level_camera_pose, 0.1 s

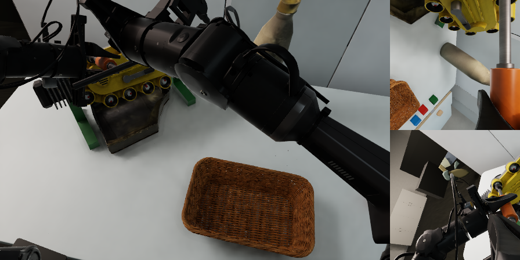R -117 260 385, -64 33 70, 58 80 15, 0. L -165 392 470, 65 51 56, 7 -78 62, 22. Camera 715, 1 79 61, 100 -2 0
R471565346436533570558580515000 L459598367565551556507422562022

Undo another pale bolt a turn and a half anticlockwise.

L459597367566550556508421561000
